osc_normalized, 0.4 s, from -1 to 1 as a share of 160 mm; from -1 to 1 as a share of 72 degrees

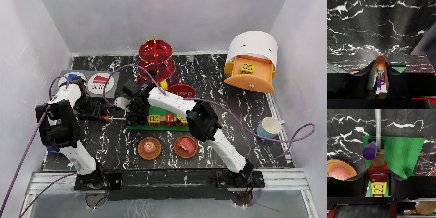R 283 126 49, 1 36 -93, 100 -4 0, 42. L 291 314 49, -1 -12 -99, 100 -4 -1, 20. Camera -189 3 940, 51 1 -86, -1 -100 -2

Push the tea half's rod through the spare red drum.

[0.002, -0.005, 0.003, -0.003, -0.001, -0.001, 0.35, -0.002, -0.067, -0.001, 0.001, 0.002, 0.001, 0.86]
